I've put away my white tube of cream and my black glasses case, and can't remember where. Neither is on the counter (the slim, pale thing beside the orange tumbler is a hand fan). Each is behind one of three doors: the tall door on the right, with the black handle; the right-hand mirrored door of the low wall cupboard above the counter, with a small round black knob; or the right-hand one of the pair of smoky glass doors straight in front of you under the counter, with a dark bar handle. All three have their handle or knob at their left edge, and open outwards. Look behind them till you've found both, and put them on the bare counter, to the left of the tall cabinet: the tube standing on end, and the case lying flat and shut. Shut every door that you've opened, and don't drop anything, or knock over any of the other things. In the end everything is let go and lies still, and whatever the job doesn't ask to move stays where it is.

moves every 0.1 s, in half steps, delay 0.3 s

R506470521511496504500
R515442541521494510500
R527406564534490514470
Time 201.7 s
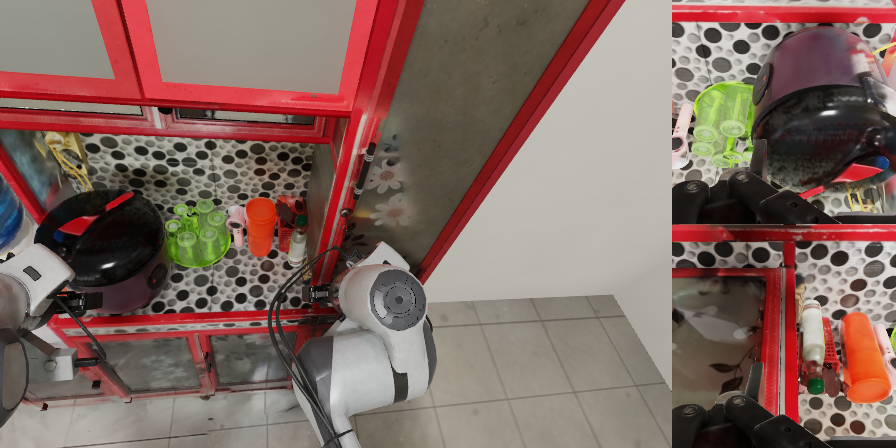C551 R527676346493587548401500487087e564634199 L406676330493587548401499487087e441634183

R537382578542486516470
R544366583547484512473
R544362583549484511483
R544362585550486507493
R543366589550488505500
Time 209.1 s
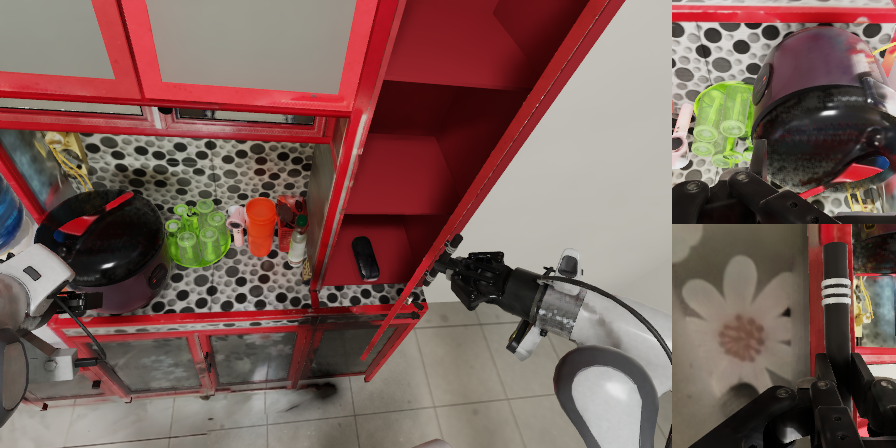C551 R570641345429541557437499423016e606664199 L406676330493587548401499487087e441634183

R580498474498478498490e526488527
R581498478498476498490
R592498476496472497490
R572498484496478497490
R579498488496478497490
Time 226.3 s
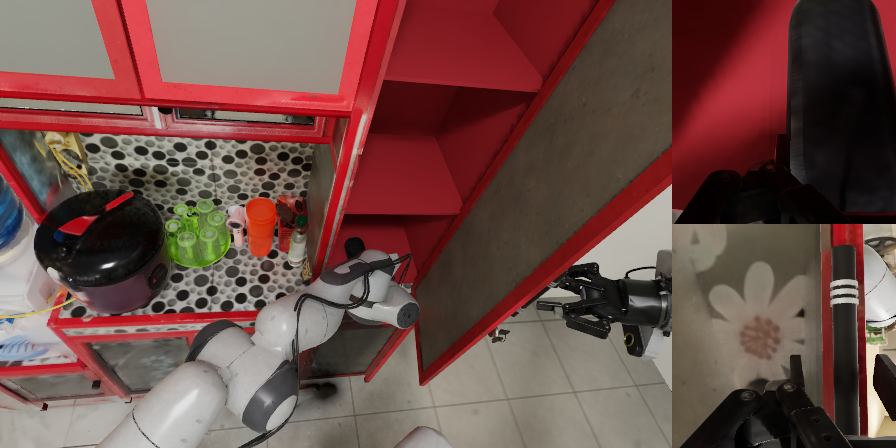C551 R613641333413542525472500404046e623661221 L565768417483565574597499523065e487680304

L484474489
L484474489
L485476491
L487482492
L489494492
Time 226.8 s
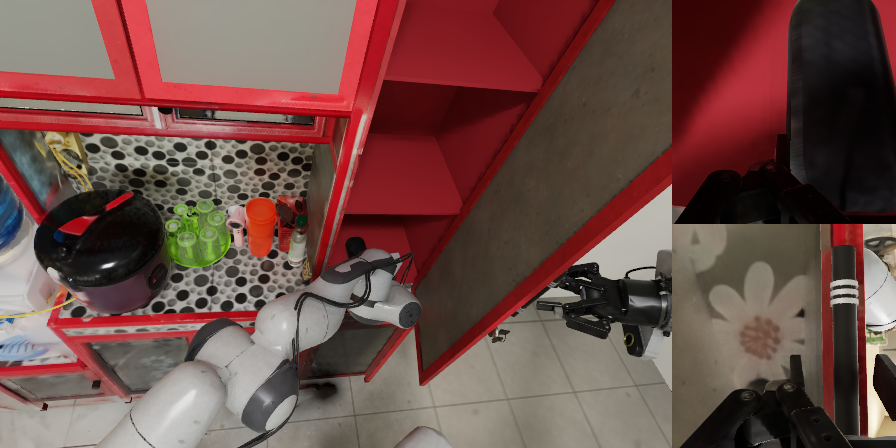C551 R613641333413542525472500404046e623661221 L565766417482565574597500523065e487677304

L493506495
L496510497
L500508500
L504504501
L508500501
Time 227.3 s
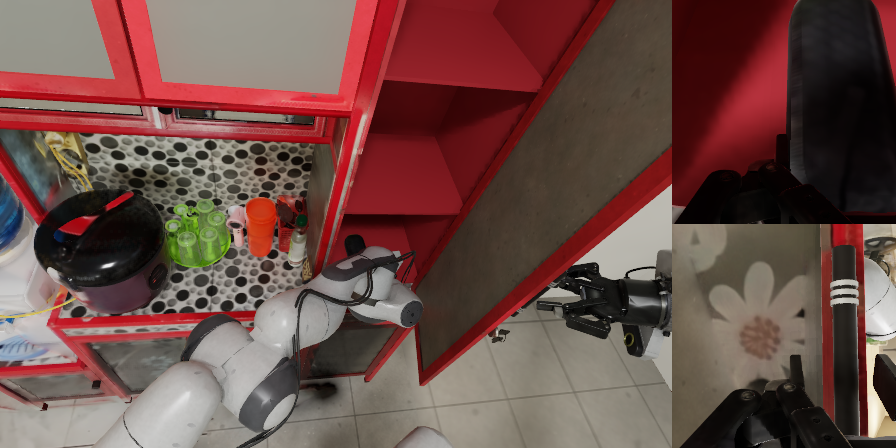C551 R613641333413542525472500404046e623661221 L563763415481564574597502523065e486673303

L508500503
L508500503
L508500503
L508500503
L508500503
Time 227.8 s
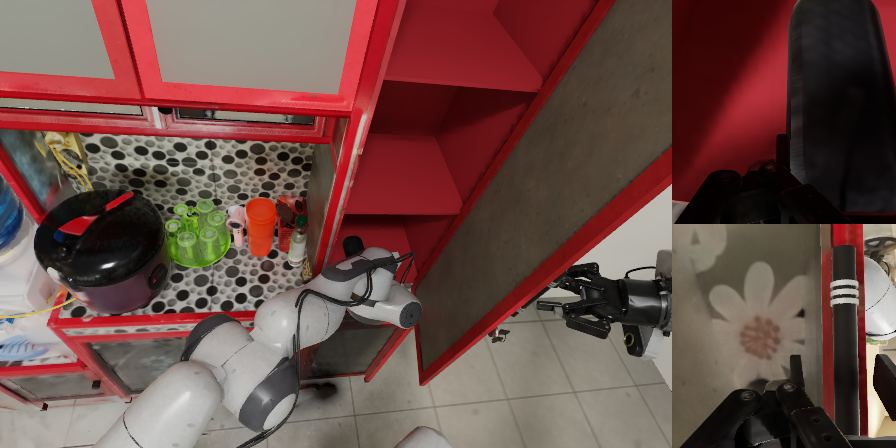C551 R613641333413542525472500404046e623661221 L562764415480564574597502524065e486673303

L505500505
L505500505
L503500505
L503502505
L502504502
L502506502
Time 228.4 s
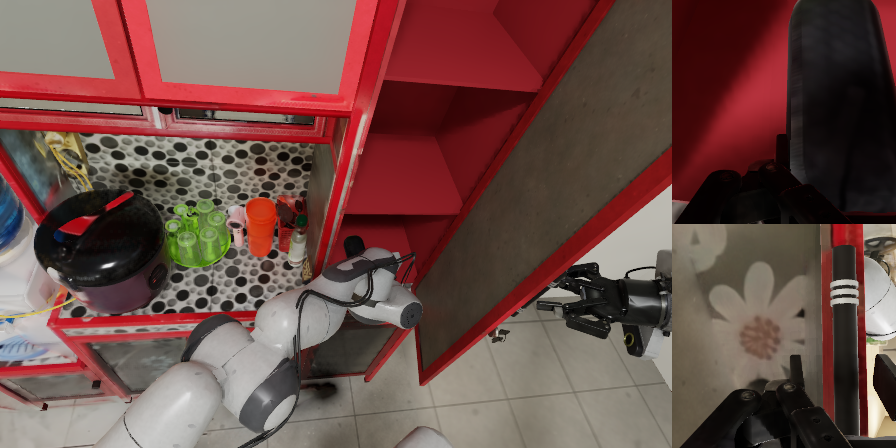C551 R613641333413542525472500404046e623661221 L563764415481564574597501524065e486673303

L502506500
L502504500
hold
hold
hold
hold
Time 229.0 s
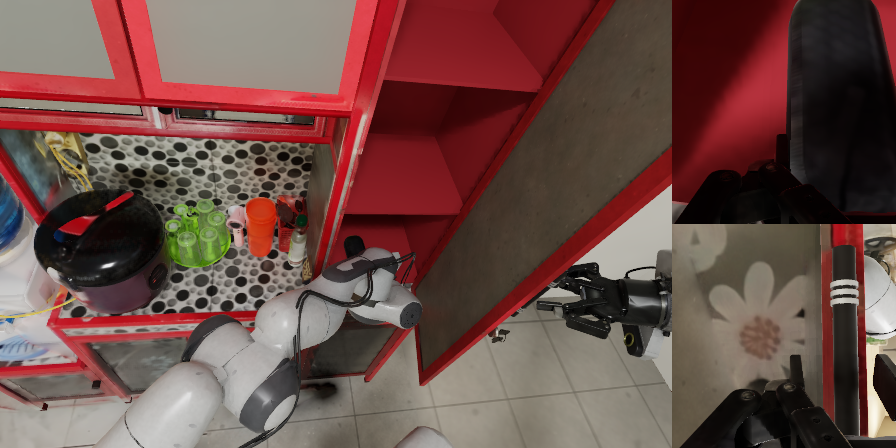C551 R613641333413542525472500404046e623661221 L563764415481564574597501524065e486673303

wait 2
L507496471
L512492443
L513490437
L507484418
L498476406
L489470405
L474466398499498504490
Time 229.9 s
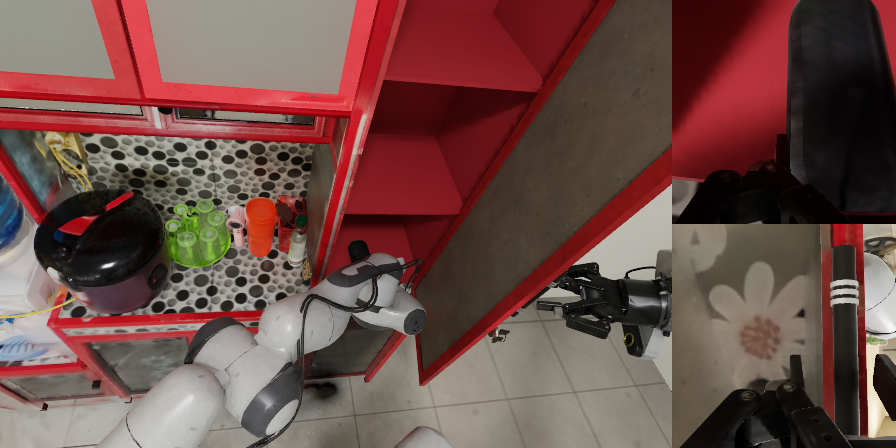C551 R613641333413542525472500404046e623661221 L567765410483565574597500523065e488672302

L460464393
L449464389499498506490
L447466409501498506490
L439466408501500506490
L434466403499500506490
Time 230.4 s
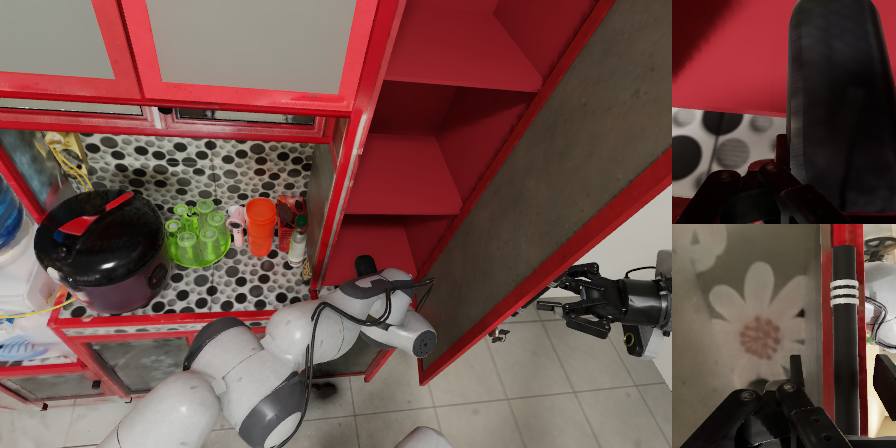C551 R613641333413542525472500404046e623661221 L571764395484566573598499522065e489663297

L430466394
L437466409499502504490
R478498500500506500500 L431466410499502504490
R457498502500512500500 L422466411498502502490
R437498503500516500500 L414468403496502501490
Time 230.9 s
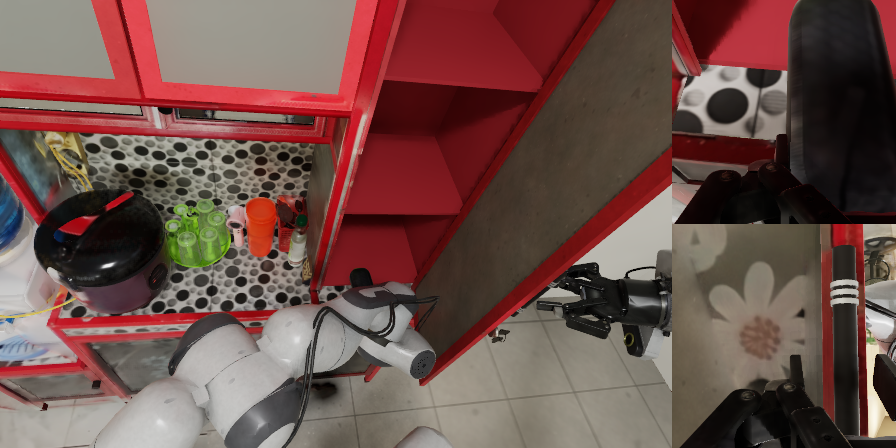C551 R613641333413542525472500404046e623661221 L566761381484567572598500522065e486650292

R438498495498514500500 L425472418
R424496494498520502500 L414472426496502499490
R411496498498524502500 L402474434496500497490
R398496502497528504500 L388476435495498495490
R409498498497522504500 L402476446
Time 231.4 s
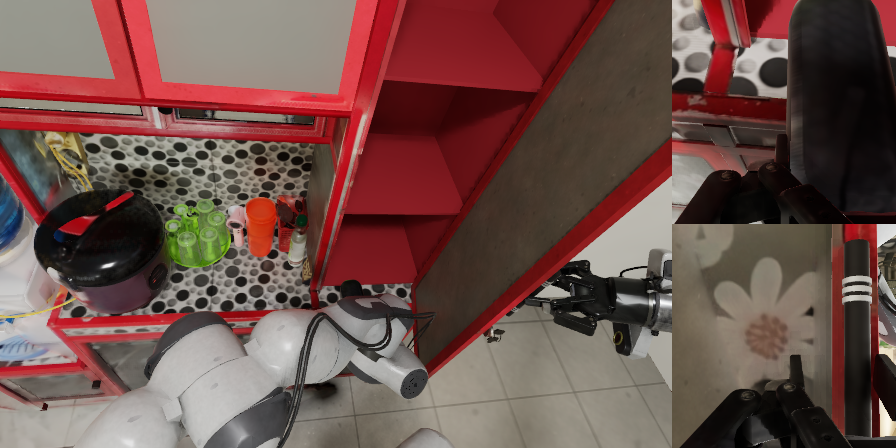C551 R608641335415543530467502406046e620661216 L557758369483569571598502522065e481639287

R408498502497522504500 L397476453
R405496507499524506500 L392476458500500500490
R398494512499526506500 L383478459502498500490
R411496507499522506500 L399480464
R411496510499524506500 L395478473504500503490
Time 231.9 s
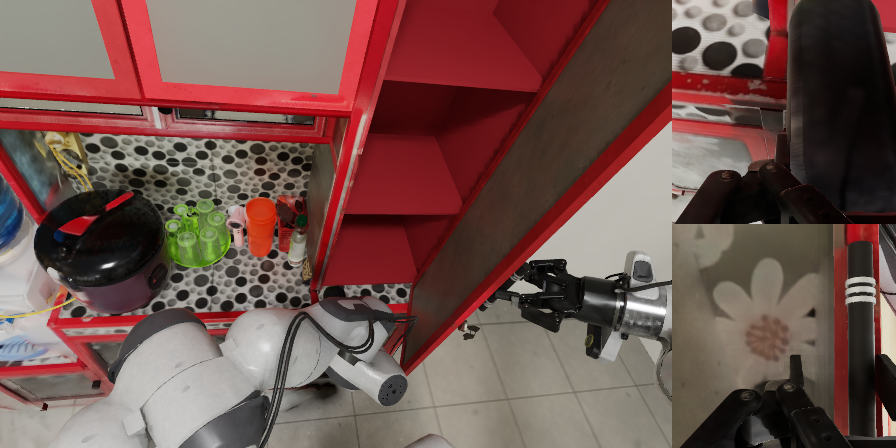C551 R595641338420544541455502411046e612659207 L544757363483571568597500524065e474630283

R412494515501526506500 L393478483506502503490
R405492522501528506500e449504456 L384478491508502503490
R420494514501522506500e456504464 L402482489506502503490
R421494520501524506500 L405482499506502501490
R422496527499526504500 L408482512506504501490
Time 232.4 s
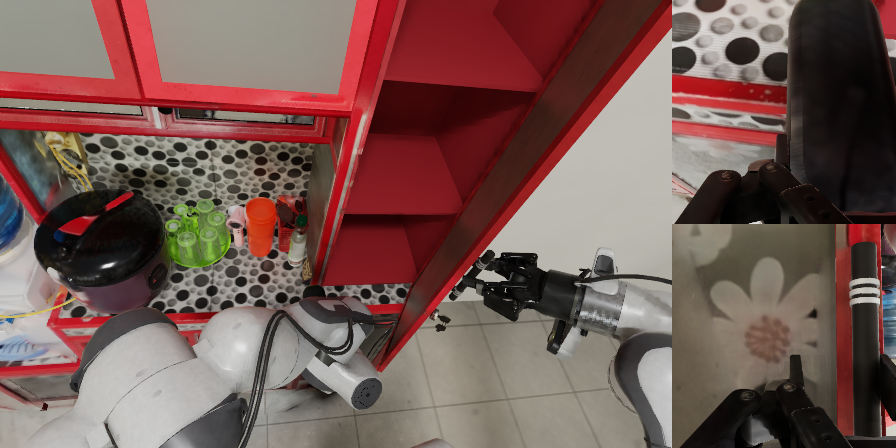C551 R581641343426544551444501417046e605658202 L529755362481570569597501525065e468625280

R416498536499528504500 L402484523506504501490
R428500528497524504500 L416486515
R431502534497524504500 L419492520504504501490
R434502541497526504500 L424496527504504499490
R430500550497530504500 L422500537504504499490
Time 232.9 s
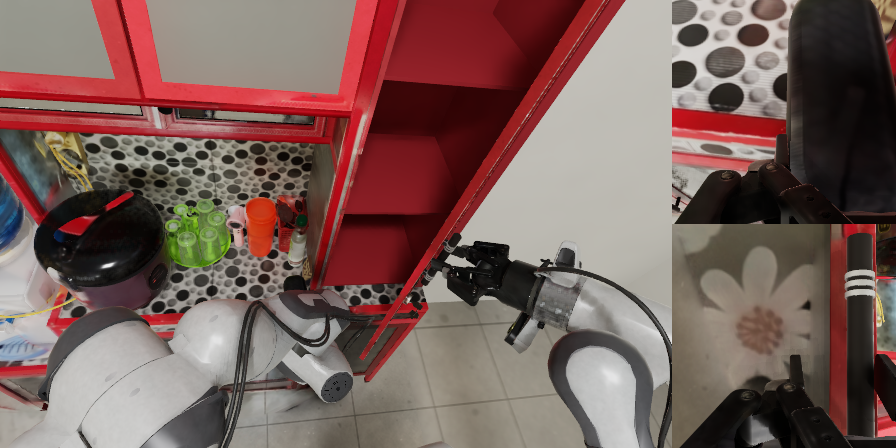C551 R568640350433542561433502425046e600655199 L514754368481567572597502524065e462622279

R440502540498524502500 L435502525
R441502546498526502500 L442516528
R441500555498526502500 L450530530500504500490
R436498564499530504500 L454542539
R449498548497522504500 L468538529
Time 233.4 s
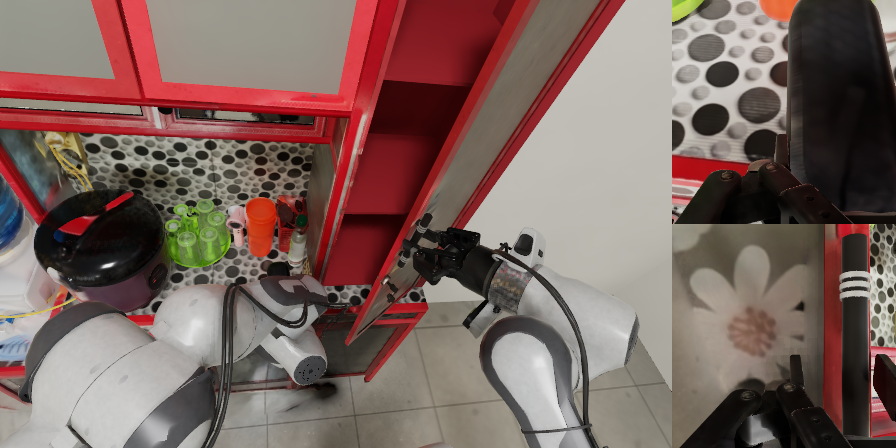C551 R557641358442542569424502435046e596648201 L502754377481564574597501524065e459621282

R447498556497522504500 L481548525
R448494562499524504500 L492556523
R444490573501528504500 L498564524
R453492557499520504500 L499552516
R454492563499522504500 L498548512
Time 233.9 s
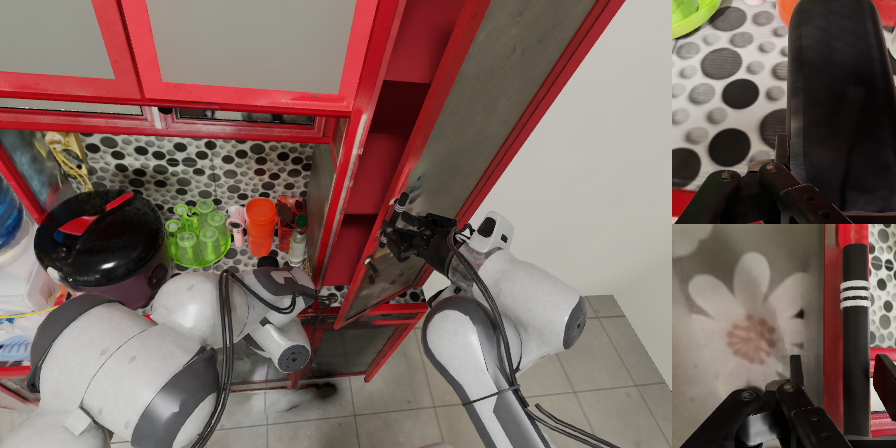C551 R549642369453543577415502447046e591636207 L494759385481564575597502523065e458625287

R459486570499524506500 L499540508
R464480567501522506500 L497530504
R468482565501522504500 L498530498
R475482563501520504500 L497530493
R484482544501516504500 L497524491
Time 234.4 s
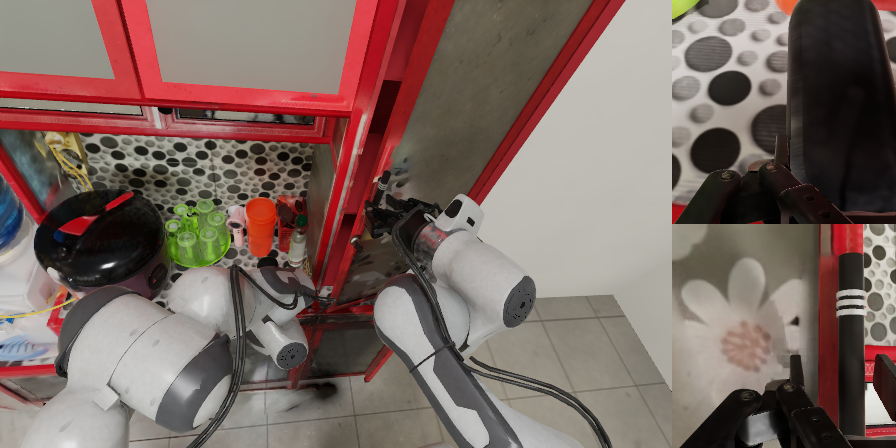C551 R542643381463543582409502458046e584625217 L494767389481564575597502523065e461630293

R485480540501514504500 L497516491
R488478534501514504500 L497508493
R486476530501514504500 L497504493
R488478522503512507500 L497502491
R489478518503510507500 L496502491
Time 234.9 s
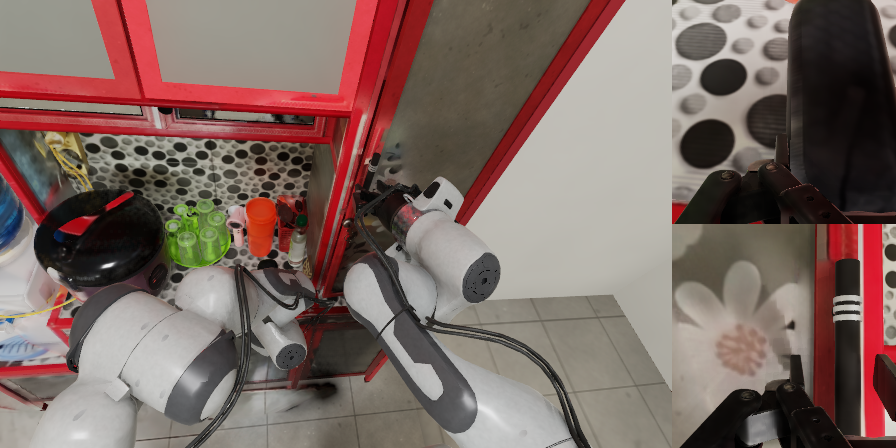C551 R538644391470544585406502466046e576616227 L494771389482564574597502522065e462633296

R489478514503510507500 L496502489
R489476514503508505500 L498502489
R489476514503508505500 L498500489
R489476514503508505500 L499498492
R489476514503510507500 L499498494
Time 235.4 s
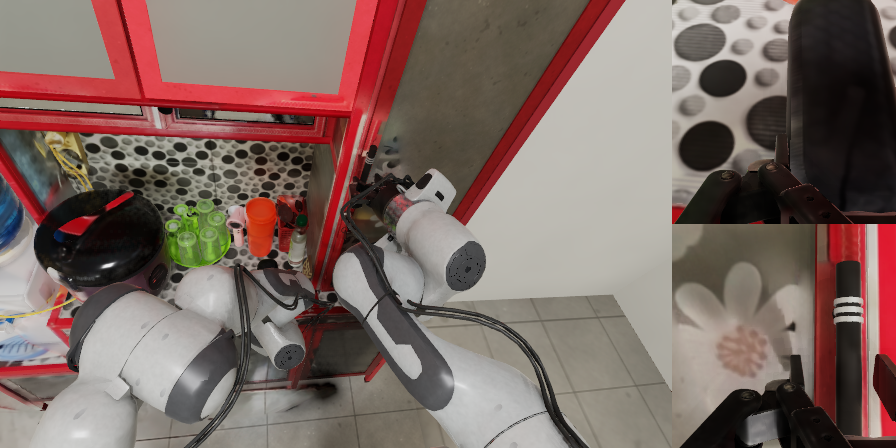C551 R537644396475544586404502471046e571613231 L494772389482564575598501522065e462633296

R490476510503508507500 L499498494
R490476508503506505500 L499498494
R490476508505504505500 L499498494
R490476508505504505500 L499498496
R490476508505504505500
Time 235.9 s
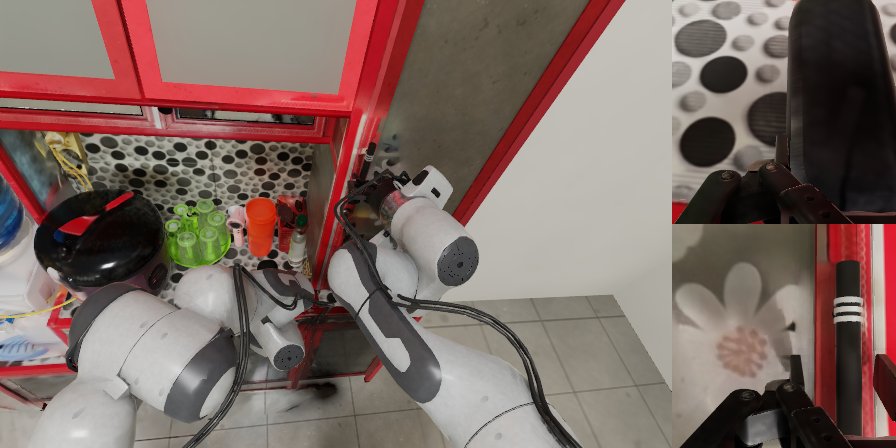C551 R537644398477544587404502474046e568612233 L494772389483564575598501522065e461633296

R490476508505504505500
R490476508505504505500
R490476508505504505500 L500496502
R490476508505504505500 L500496502
R490476508505504505500 L500496502
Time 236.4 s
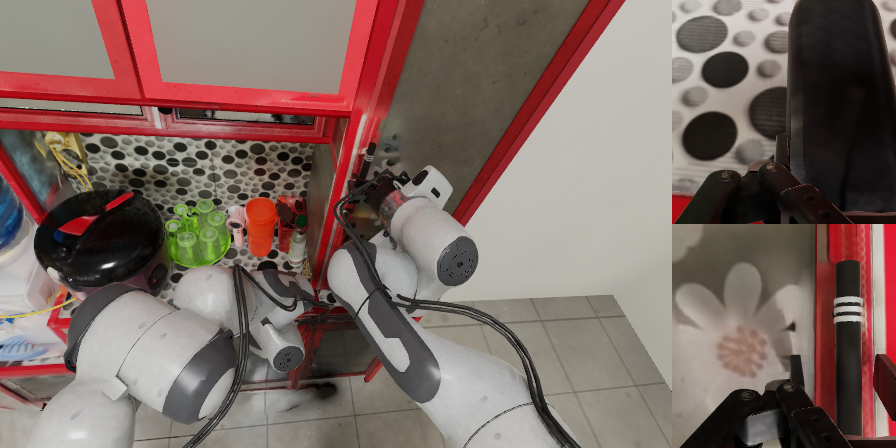C551 R537644398477544587404502474046e568612233 L494772388483565574598501522065e461633296

R490476508505504505500 L499498504
R490476508505504505500 L499498504
R490476508505504505500
R490476508505504505500
R490476508505504505500 L502498502500500500523
R490476508505504505500 L502500502500500500523
R490476508505504505500 L500500502500500500523
R490476508505504505500 L500502500500500500516
R490476508505504505500 L500504500500500500507
R490476508505504505500 L500506498
R490476508505504505500 L500506498
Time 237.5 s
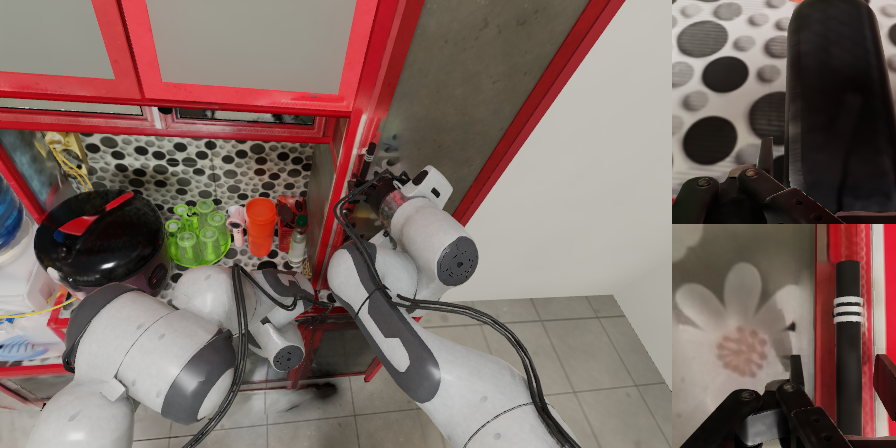C551 R537644398477544587404502474046e568612232 L494771388483564575598501522084e461632295

R490476508505504505500 L500506498
R490476508505504505500 L500506498
R490476508505504505500 L500506498
R490476508505504505500 L500506500
R490476508505504505500 L500504500
R497462485505504505500 L505482481
R502450464505504505500 L509460461
R503448462505504505500 L509456459
R507444436503504505500 L511436447
R511446417 L509422437
R510452412 L507424440
R524464403496502501540 L494434430
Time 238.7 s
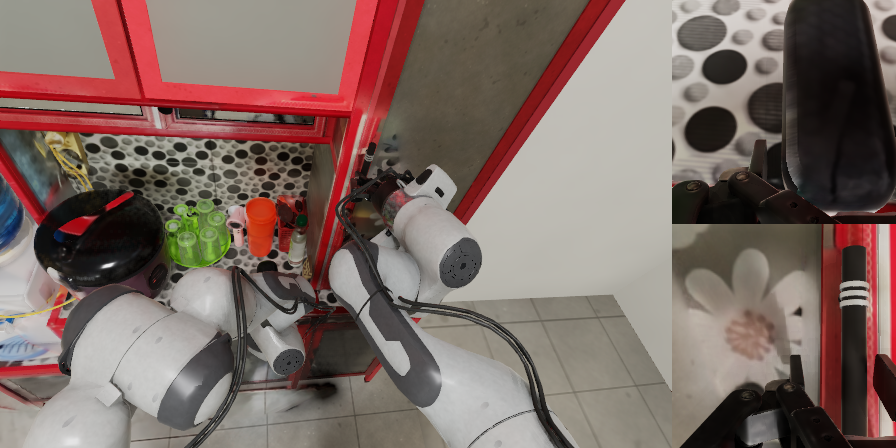C551 R538641397478543588403502475046e567613230 L495769385484565574598501521087e461630293

R537480397494502501540 L484444422499498506500
R545490398492504499539 L476456420499498508500
R554502402491504496529 L462488428498496510500
R561512407491504494520 L450514436498496512500
R566520412489504494511 L441540443496494511500
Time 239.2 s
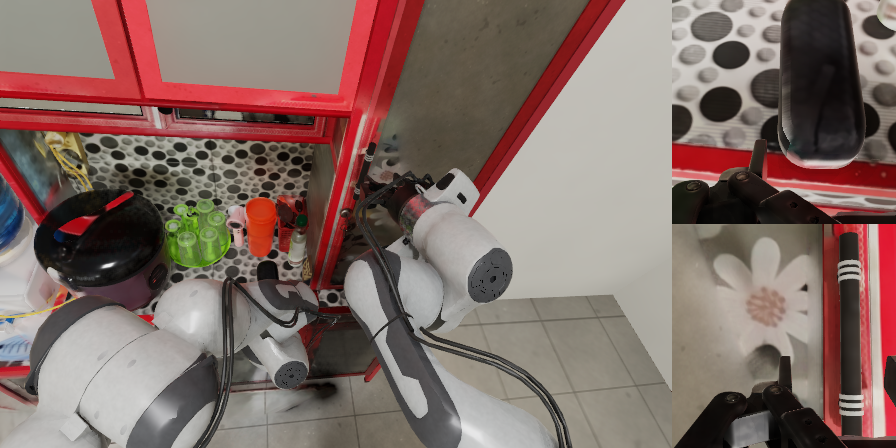C551 R543634386478544587403501476062e567619219 L497761374485566574598498521087e458623285

R567526419489504494500 L439556453496494509500
R569530423489502496500 L444566463497494506500
R568532425489502496500 L446574472497494504500
R559532431489502496500 L445582480495494503470
R552528436491502496500 L446584482495494503470
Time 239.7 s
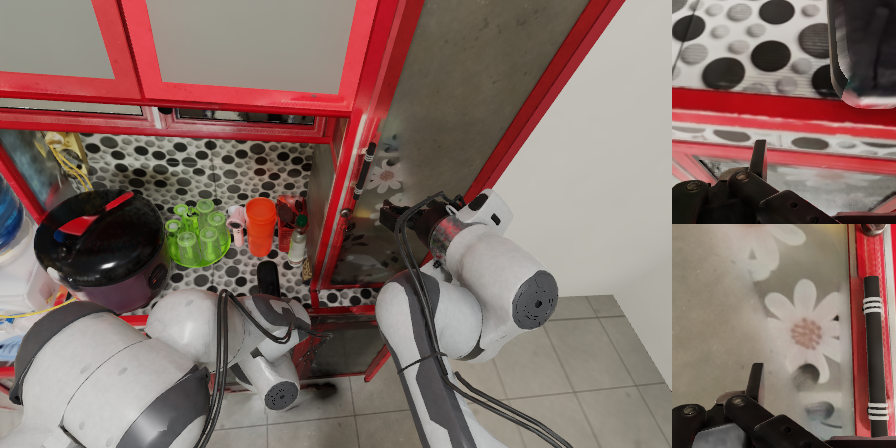C551 R556636375481551584402500478087e565626207 L489766363481568571597504523087e457621282

R543526441491502496500 L448586487496494501473
R528518454495502495500 L450586487498496500484
R515510464 L451588489498496500494
R503506472 L453588492498494500500
R498504475 L470564499
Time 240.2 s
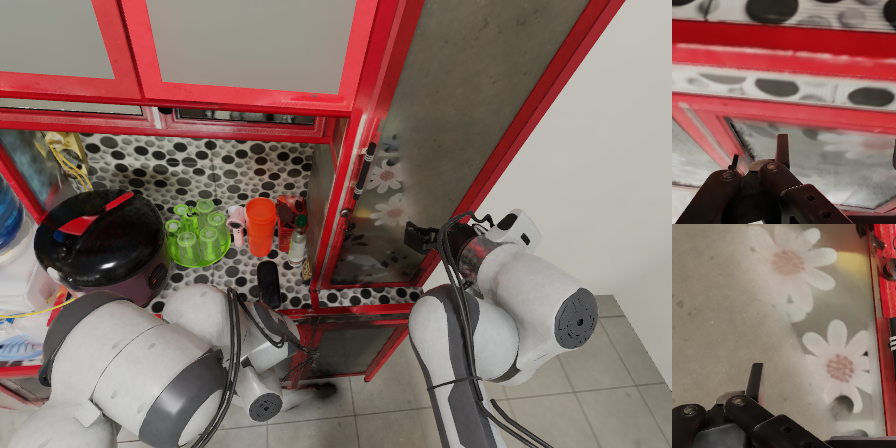C551 R567642367482557580402498479087e565631202 L478782357478571567596506526057e460627290

R498502475 L471566503498496498500
R498500477 L469568503499496496500
R497500483 L461578501499496496500
R498500489 L456588498497494495500
R496500497 L454596498497494495500
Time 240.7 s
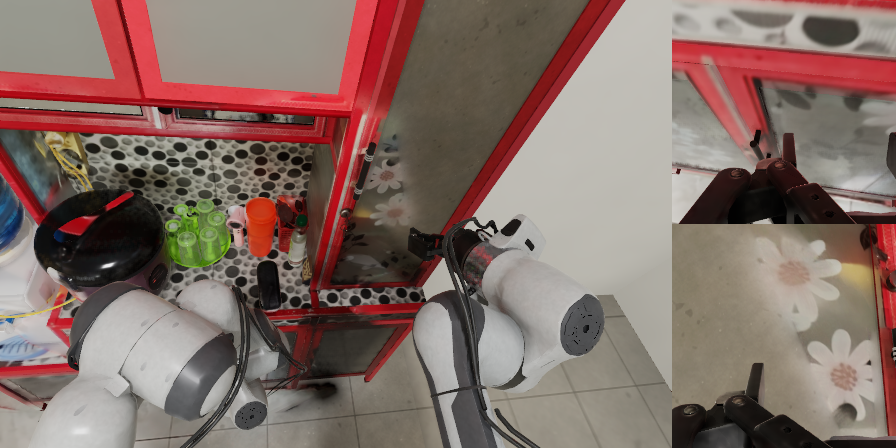C551 R568643365483557580402500479087e564633200 L471794353476573564596507528057e461635298

L456598498497494493500
R499500504 L455600500497492493500
R501500506 L457600502497492493500
R501500504 L459600505497492493500
R501500504 L472574507499494494500
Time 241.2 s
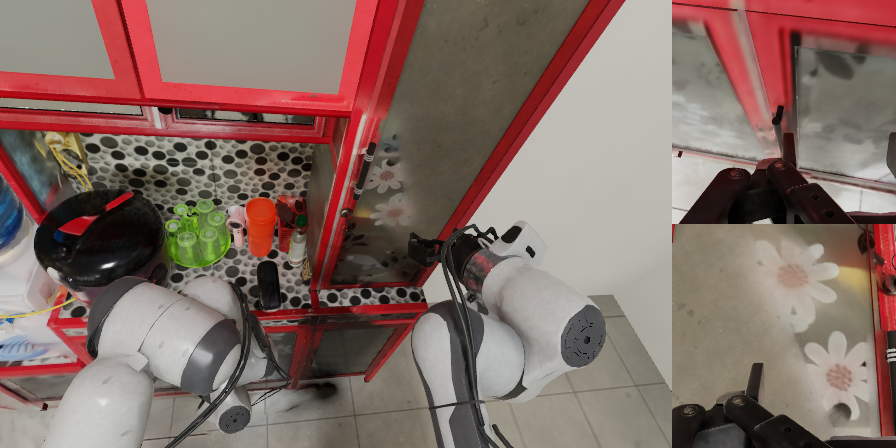C551 R568643363483557580402501479087e563635198 L462808350476576561595505530057e461645306

R501500504 L473574513501494494500
R501500504 L476572518501496494500
R501498504 L476572520501496494500
R501498504 L476568518501496496500
R501496504 L483552515
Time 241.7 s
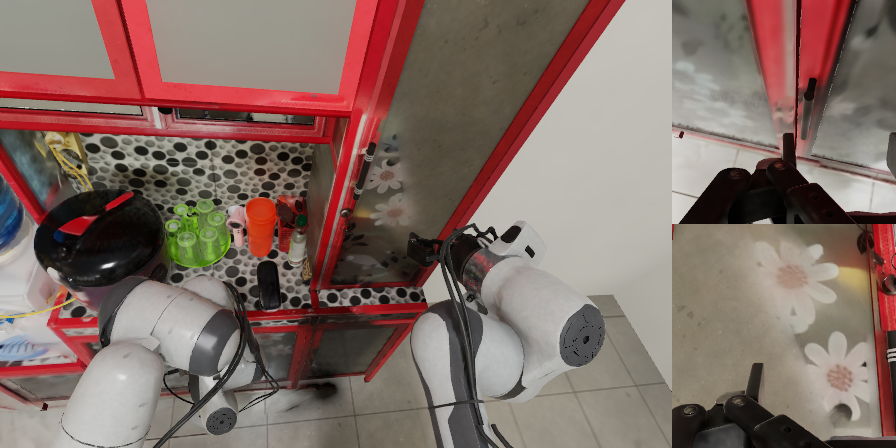C551 R568643363483557580402500479087e563635198 L454823349476578558594503534057e458657314

R502494502 L490544521
R502494502 L498536524
R502494502 L499532528
R502496502 L497528526
L498526524
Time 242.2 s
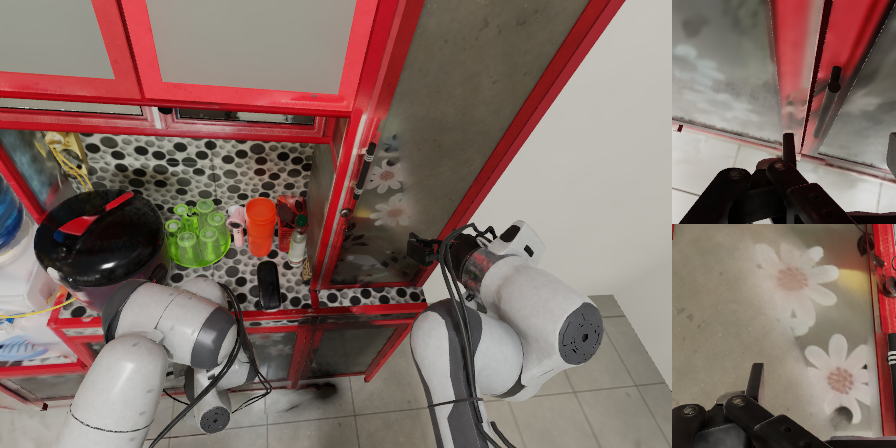C551 R568643363483558580402500480087e563635198 L450832350476579556593502536057e456665318

L496526522
L496524520
L496524520
L499520516
L500516512
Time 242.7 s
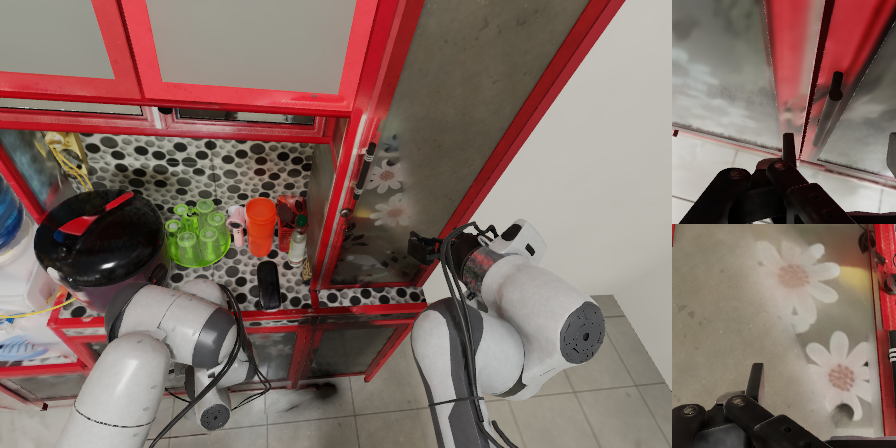C551 R568643363484558580402500480087e563635198 L449836353476579557593502536057e455669320

L502512511
L503508509
L503506509
L503506509
L503506507
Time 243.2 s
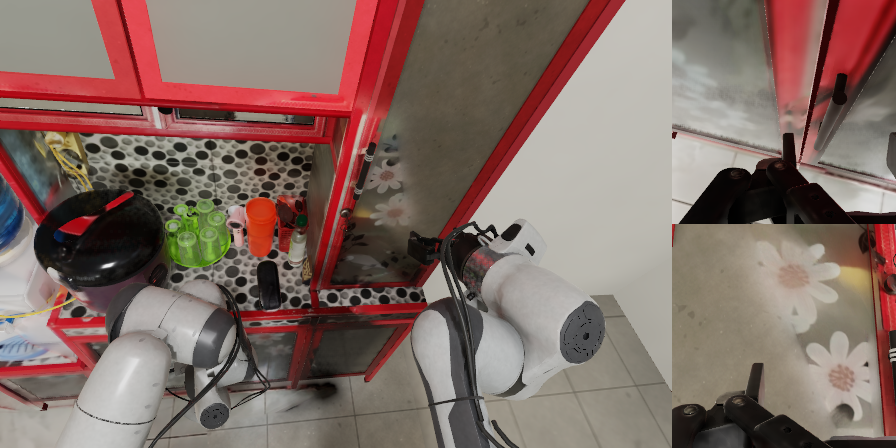C551 R568643363484558580402500480087e563635198 L449838354476578557593502536057e455672320

L501504504
hold
hold
hold
hold
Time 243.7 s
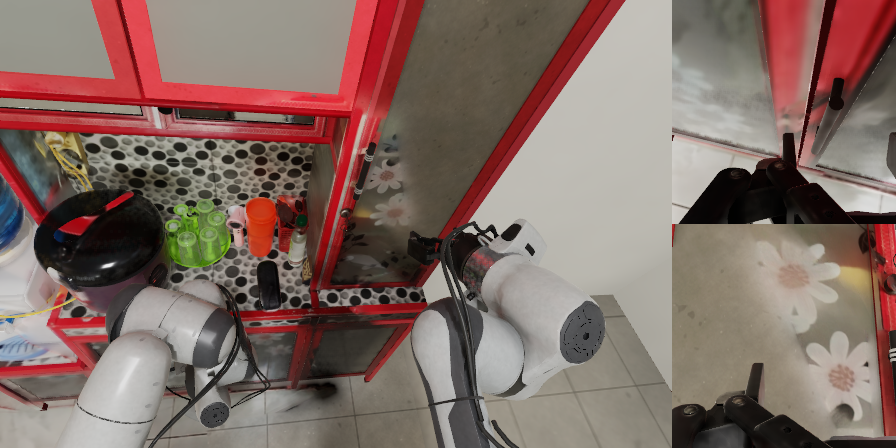C551 R568643363484558580402500480087e563635198 L449838356477578558593502536057e455672321

L496520511
L490540525
L486550532
L482556533
L485550528
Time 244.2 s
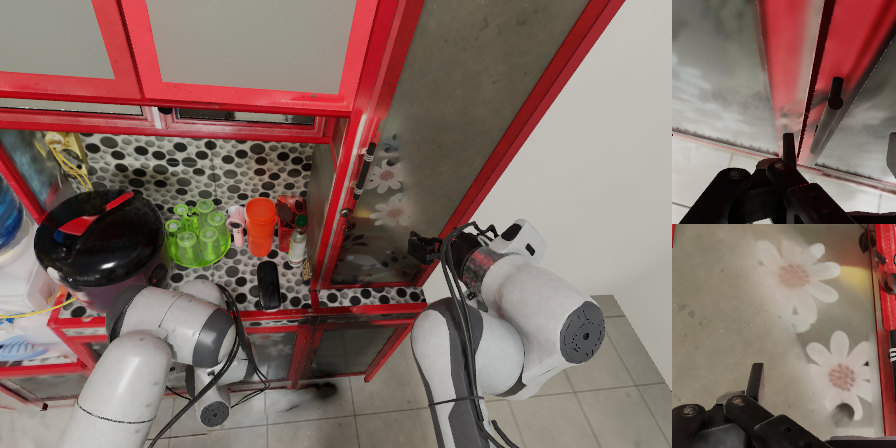C551 R568643363484557580402500480087e563635198 L449839356477579557593501536057e454673321

L490544525
L495528517498502500460
L500518512498502502460
L501508506498502502460
L501502504500502502460
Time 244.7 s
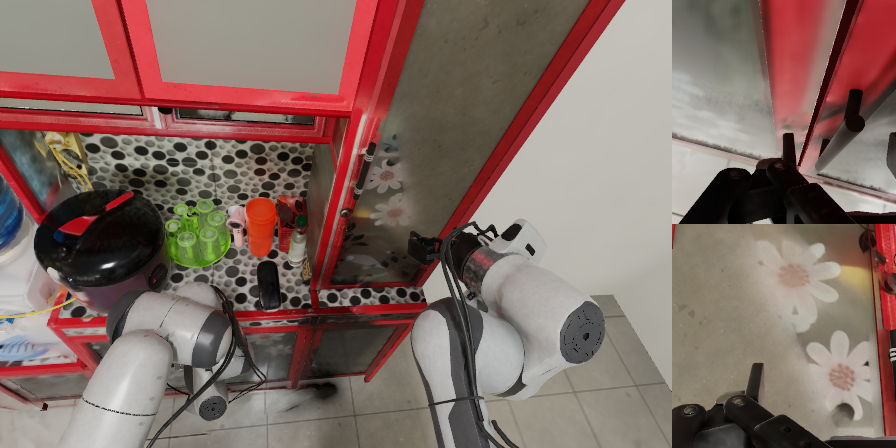C551 R568642364484557580402500480087e563635198 L446847361477579557593500537056e452681323

L500500502500502502466
L500500502500502502476
L500500502500502502486
L500500502500502502490
L500500502500502502490
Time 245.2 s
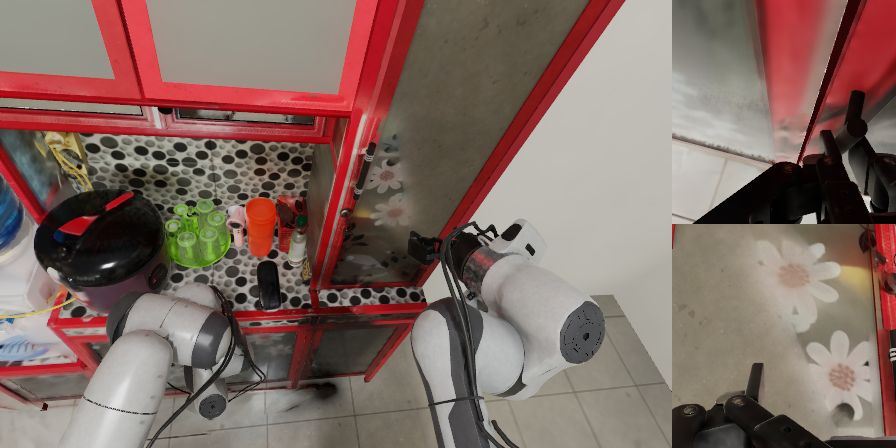C551 R568642364484557580402500480087e563635198 L446848362477579557593500537010e452683323

L500500502500502502490
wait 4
L507500473500504502490
L514500444500506502490
L518500432500506502490
L529500408500508502490
L535500395500508502490
L543500384500508500490
L537498405
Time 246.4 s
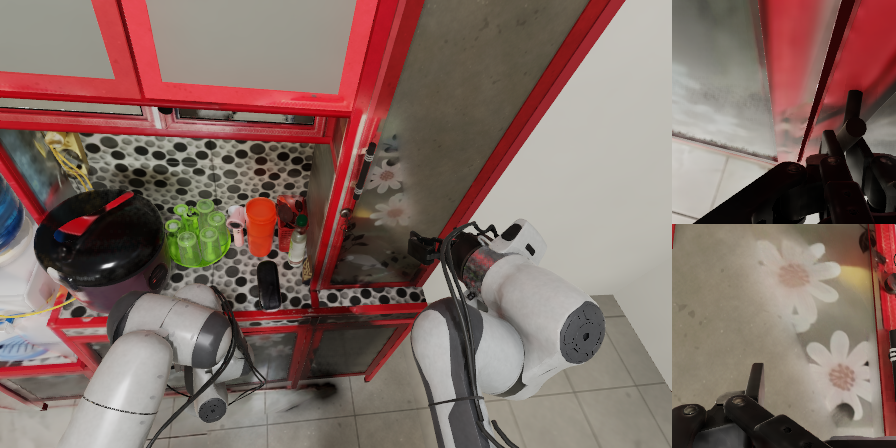C551 R568642364484557580402500480087e563635198 L447849359478579557593500536010e452683323

L543498406
L549498407500504498490e556498482
L556498400500504498490e561502478
L549498419
L555496418502504498490
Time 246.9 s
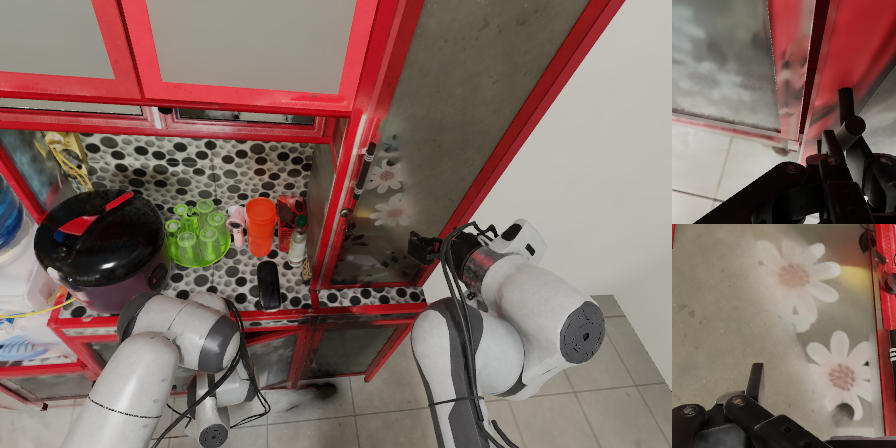C551 R568642364484557580402500480087e563635198 L452849344479579558595502532011e457682321

L561496421
L568496417504504499490
L556496435
L562496436504504499490
L566496437506504499490
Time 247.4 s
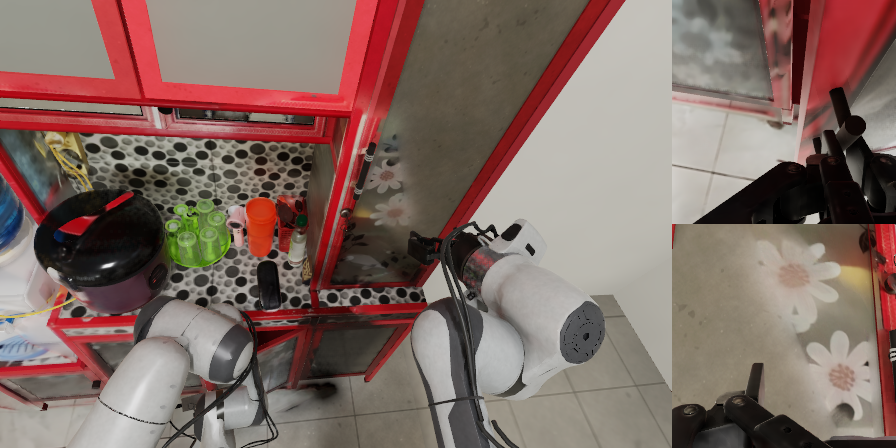C551 R568643364484557580402501480087e563635198 L461849329481580557596502529010e464682319

L575496432506504499490
L564496447506506499490
L570496448506506499490
L572494452506506499490
L573494456506506499490
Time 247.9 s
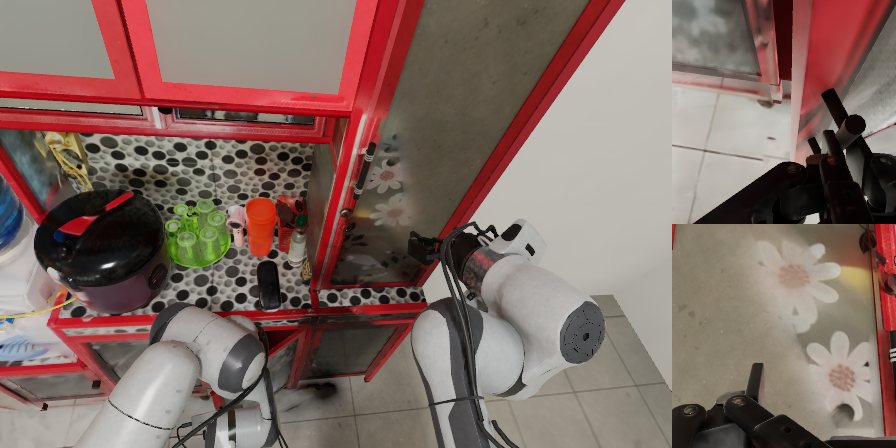C551 R568643364484558580402501480087e563635198 L469849319482580557596502527010e470684316

L568494459506506501490
L549494474506504501490
L542494483508504503490
L534494490508504503490
L532494492508504503490
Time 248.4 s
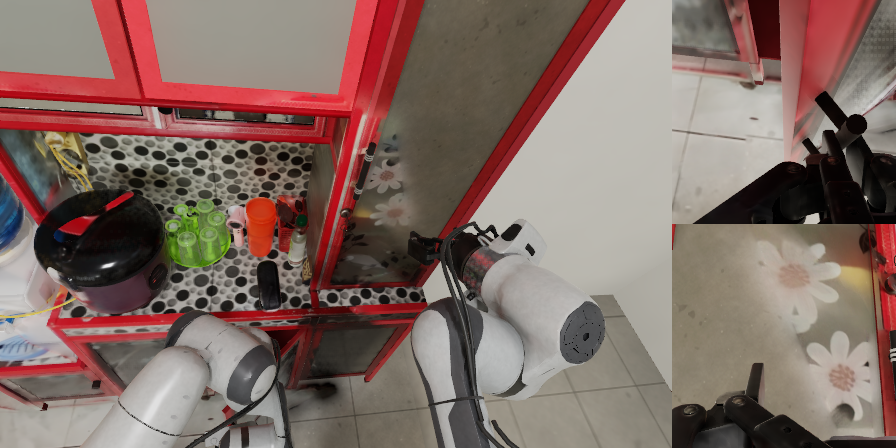C551 R568643364484557580402501480087e563635198 L480849310485581557597500524010e476685313

L532494492508504503490
L532494493508504503490
L529494495507504505490
L529494495507504505490
L527494495507504505490
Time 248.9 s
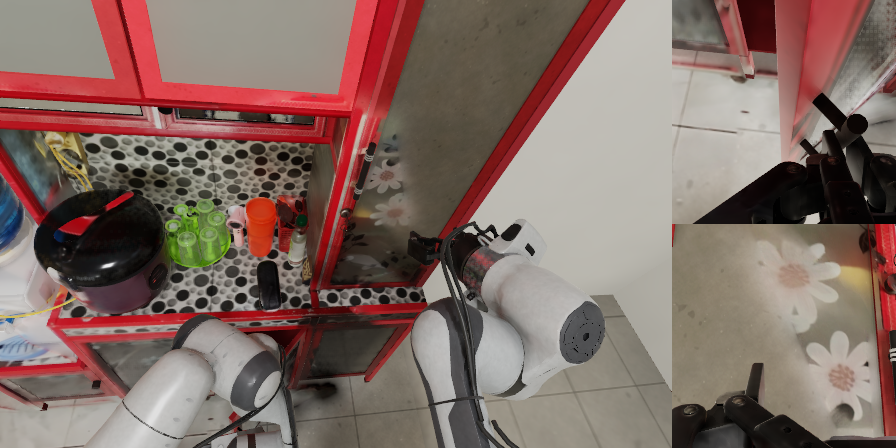C551 R568643364484557580402501480087e563635198 L485849307487581557597500523010e479686311

L525494498508504503490
L518494501508504503540
L514494502508504503540
L511494504505502505539
L506494501505502505529
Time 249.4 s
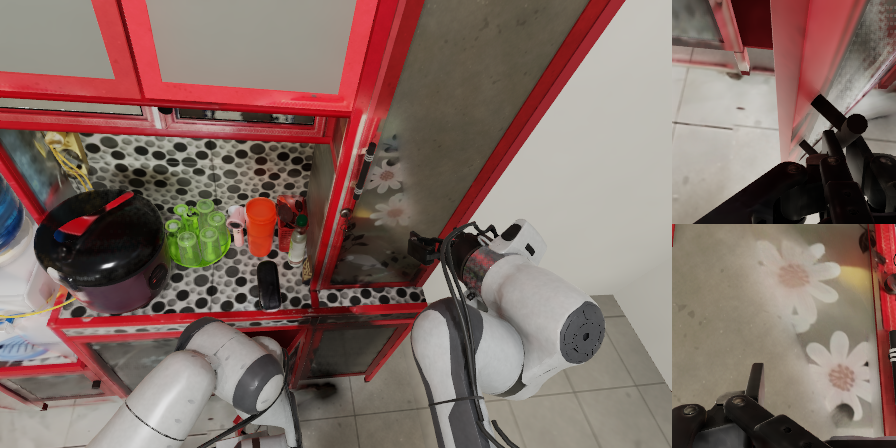C551 R568643364484557580402501480087e563635198 L488849305487581558597500523010e480686310

L500494498505500505520
L496494497504500503510
L494496497
L494498499
L494498501
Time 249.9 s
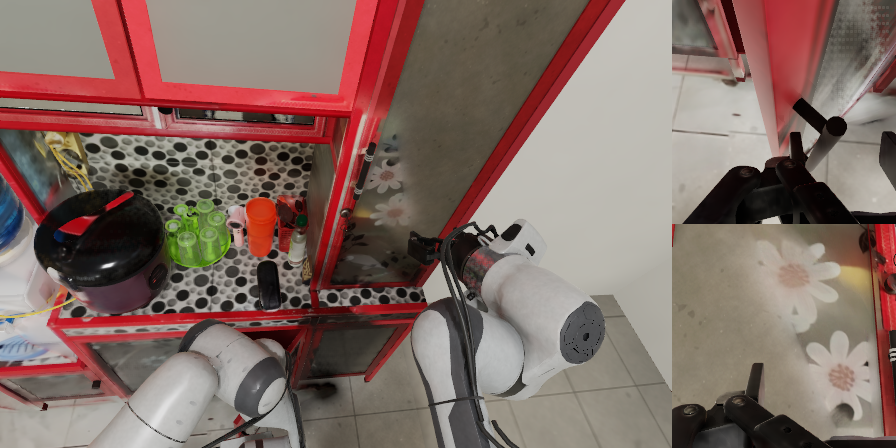C551 R568643364484557580402501480087e563635198 L490849305487579560598500521050e481687309

L496498501
L496498501
L496498501
L496498501
L496498501
L496498501
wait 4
L504498501
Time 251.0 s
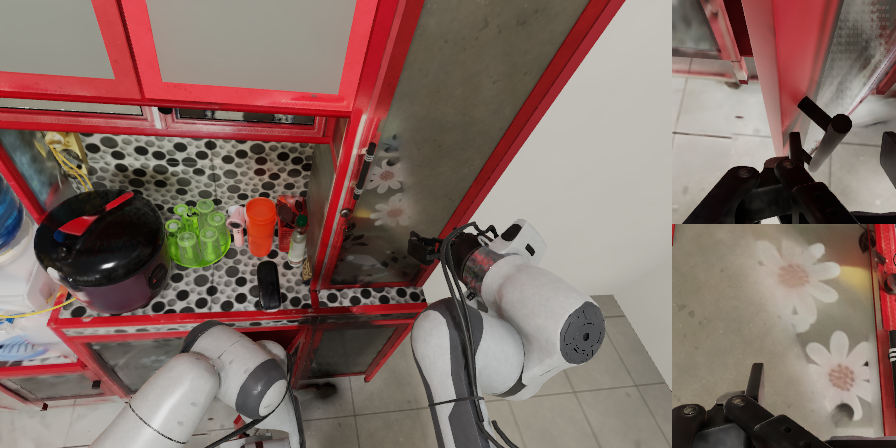C551 R568643363484557580402501480087e563635198 L490849305486579560598501521050e482687309

L504498501
L504498501
L504498501
L504498501
L504498501
L504498499
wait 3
Re502500500 Le488504508
L499478473500504500500
Re502500500 L499478473e484490511
Re502500500 L497478481e472496519
L493464470502508500500
L472456464500504500500
L449446454498498502500
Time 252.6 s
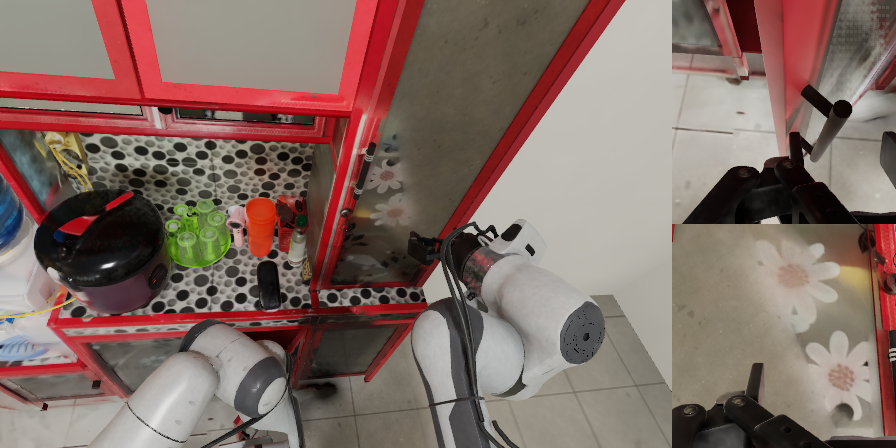C551 R568643363483557580402500479087e563635198 L490847302487579560598501520050e481686309

L441444455498494502500
L426450469500484502537
L414458483499474504537
L406464491499466506535
L398472502501460508525
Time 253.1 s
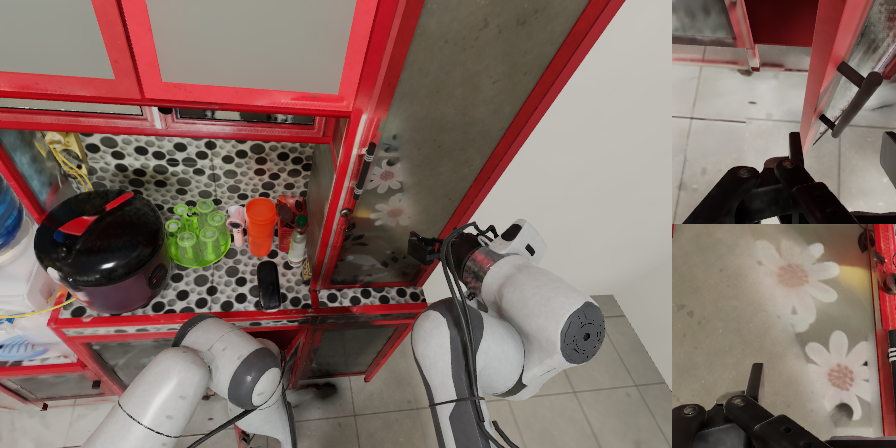C551 R568643363483557580402500479087e564635198 L484840294486580558598502520051e478682311

L392476511501456508515
L406482514501460506505
L408486524503458507500
L411490533505456505500
L425492531503460505500
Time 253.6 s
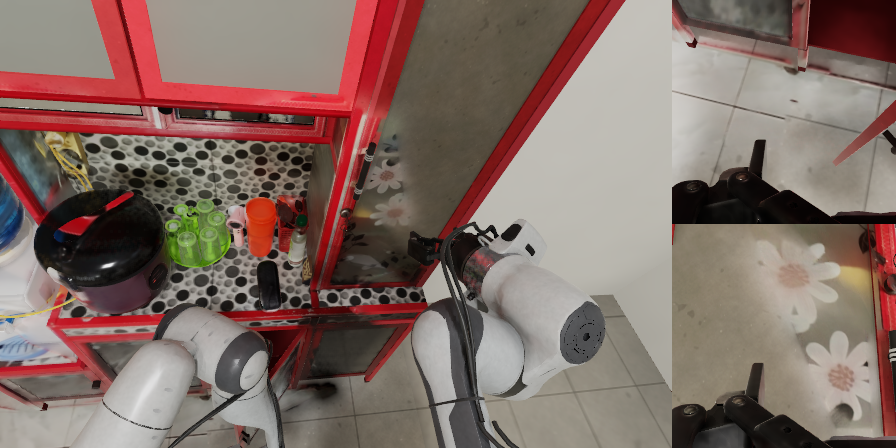C551 R568643363483557580402501479087e564635198 L468835292474580553592504539088e471678315

L440494550506468503500
L455494567508476501500
L463494583510480500500
L476498565508486499500
L496500570506500501500
